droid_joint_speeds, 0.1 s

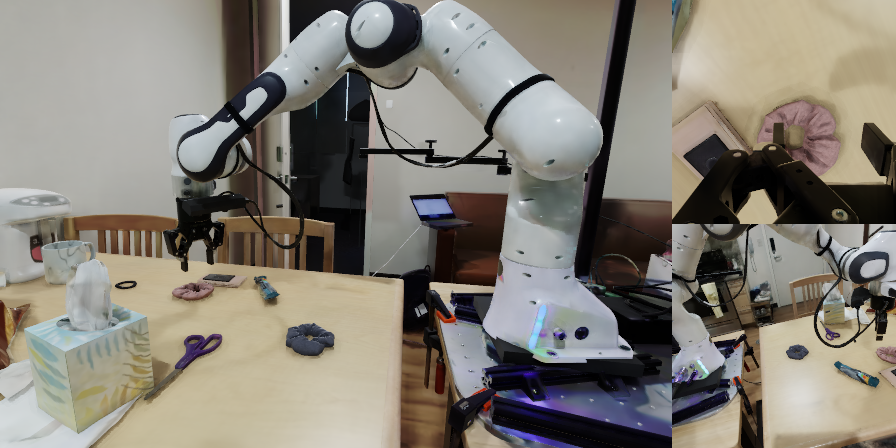R joints -18 46 9 -86 -11 133 29, 706 -132 98, 2 -3 -100, 53 85 -2, 61. Camera 251 629 387, 15 -96 -22, -99 -16 2

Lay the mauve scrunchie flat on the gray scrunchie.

[0.02, 0.14, 0.00, 0.25, 0.00, -0.07, -0.01, 0.30]
